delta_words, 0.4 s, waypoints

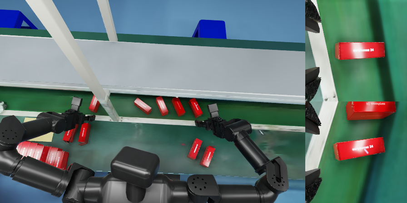R 340 1200 326, -11 89 44, 97 0 24, 64. L -404 1195 355, 11 90 42, 97 0 -26, 64. Camera 1277, 1 94 35, 100 -1 0

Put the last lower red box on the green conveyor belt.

R left 33 up 34 near 103 tipnear 11 cw 25 open 1 L right 0 tipaway 0 open 1
